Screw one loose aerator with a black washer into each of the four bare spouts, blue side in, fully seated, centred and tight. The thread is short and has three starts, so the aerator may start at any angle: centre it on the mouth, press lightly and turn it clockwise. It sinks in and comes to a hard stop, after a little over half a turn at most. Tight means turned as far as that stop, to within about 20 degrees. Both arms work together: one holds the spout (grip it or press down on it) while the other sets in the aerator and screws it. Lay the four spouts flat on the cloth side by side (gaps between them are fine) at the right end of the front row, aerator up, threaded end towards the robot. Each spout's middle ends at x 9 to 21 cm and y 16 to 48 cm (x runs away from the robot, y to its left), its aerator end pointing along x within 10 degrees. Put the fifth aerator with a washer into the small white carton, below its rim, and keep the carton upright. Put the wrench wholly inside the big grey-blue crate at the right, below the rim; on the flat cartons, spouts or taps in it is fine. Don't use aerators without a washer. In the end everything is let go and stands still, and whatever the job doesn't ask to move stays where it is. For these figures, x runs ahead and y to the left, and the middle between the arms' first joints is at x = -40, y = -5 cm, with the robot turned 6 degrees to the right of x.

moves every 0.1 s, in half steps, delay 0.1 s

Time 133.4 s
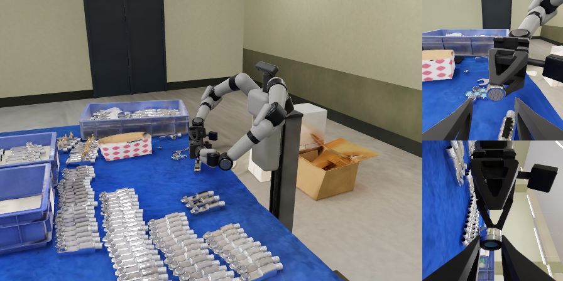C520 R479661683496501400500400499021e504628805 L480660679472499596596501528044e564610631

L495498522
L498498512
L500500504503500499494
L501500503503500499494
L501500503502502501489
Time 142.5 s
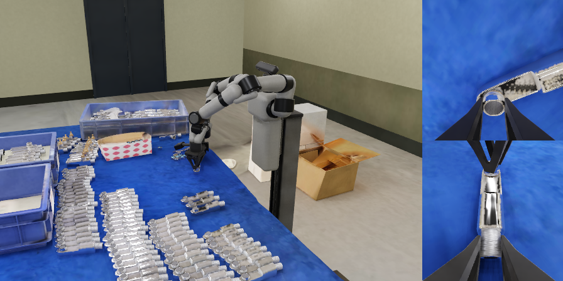C520 R482692701497550414400500504020e510623813 L480690674499599510549491587023e541586659

L504504497499562506500
L504504497501568507500
L504504497501568507500
R503498499 L504502497499566506500
R504498500 L505500496499566506500
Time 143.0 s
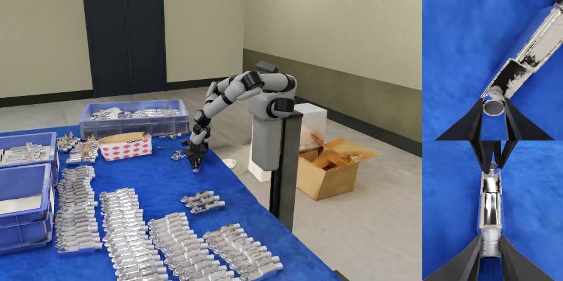C520 R482692701496550414400500504020e510623813 L480691675499599511589496546023e544582659

R505498498 L503500495501566507500
L502500496501566507500
L502500496499566506500
L504500497499566506500
L504502497499566506500e506514476
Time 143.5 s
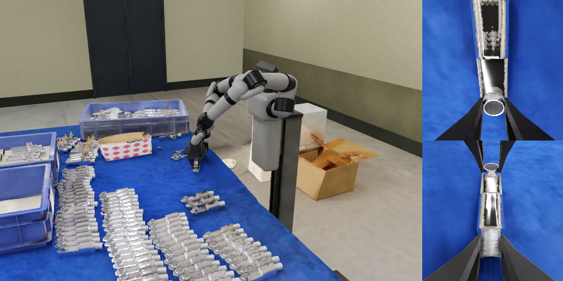C520 R482692701496550414400500504020e510623813 L481691675499599511599502485023e546581658

L504502497500566504500e505518475
L504504497502564505500
L501502498501564507500
L499502497501566507500
L498502499499566506500
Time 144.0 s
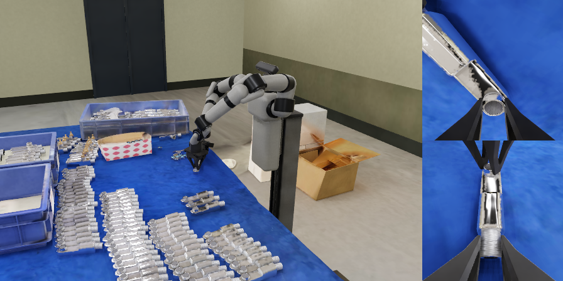C520 R482692701496550414400500504020e510623813 L482691674500599511572508431023e546585655

L498502499498566508500
L497502501498568508500e486518497
L497502501499568506500e485520494
L498502499502566505500
L499502502501566507500
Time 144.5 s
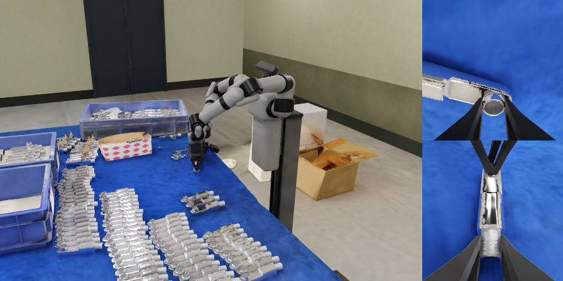C520 R482692701497550414400500504020e510623813 L482691674500599511517510402023e542588656

L499502502500566509500
L496500498498566508500
L499500497499568506500
L498500499499554506500
R496500500 L496498500501540507500e506512481
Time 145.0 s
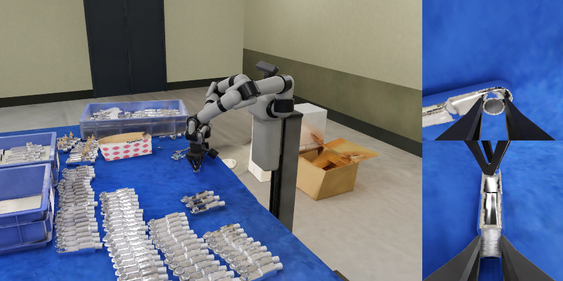C520 R483692701497550414400500504020e510623813 L482691673501599511460510409023e540591655

R495500502 L496498500499520506500e506512481
R495500502
R495500502
R496500500
hold
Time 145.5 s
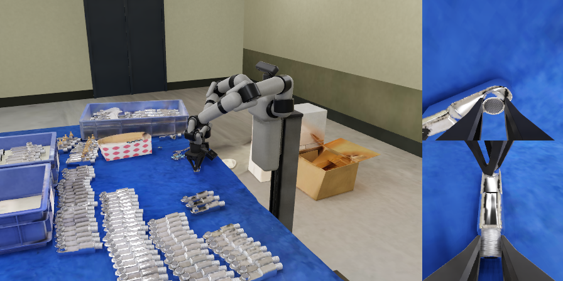C520 R483692701497550414400500503020e510623813 L481692674501599510447509415022e540593653

hold
hold
hold
R499500502500502500521 L497500501502500501526
R499500502500502500521 L497500501502500501526
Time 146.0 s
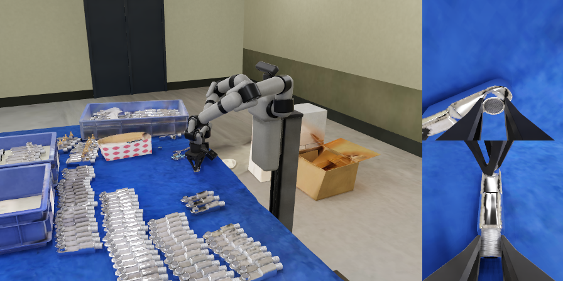C520 R483692701497550414400500503021e510623813 L481692674500599510447509415026e540593653

R497500501500502500518 L498498499500500500517
L499496497
L499496497
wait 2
R499484513 L500480500
R501466528 L500460500500496500500
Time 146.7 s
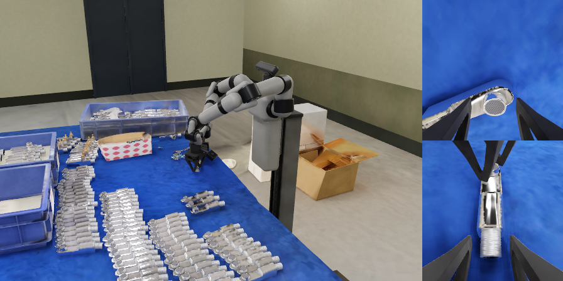C520 R483692701497551414400500504039e511621814 L482692674500599510447509415047e541593653

R490454560514510499500 L499456506497474501500
R482450583528520495500 L498464512495454504500e519482490
R467460601542532494500 L500480512493446505500e521484491
R461470604550540493500 L503488511494440503500
R463474601550540489500 L501494507491438504500
